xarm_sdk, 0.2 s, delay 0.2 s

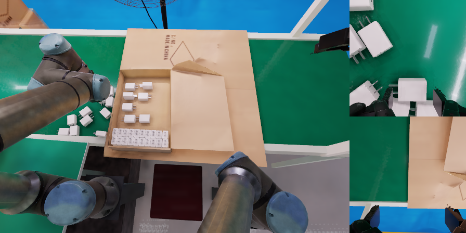R 378 -362 427, 51 -1 -86, 0 100 -1, 87. L 434 383 51, 0 0 -100, 97 23 0, 57. Camera 70 -8 750, 36 4 -93, 5 -100 -2
right.set_servo_cartesian([377.6, -362.2, 426.5, -179.2, 30.5, -179.3])
right.set_gripper_position(844)
left.set_servo_cartesian([433.8, 382.6, 50.7, -180.0, -0.1, 103.3])
left.set_gripper_position(553)

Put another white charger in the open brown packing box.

right.set_gripper_position(850)
left.set_servo_cartesian([433.6, 384.3, 28.6, -179.9, -0.1, 103.2])
left.set_gripper_position(550)
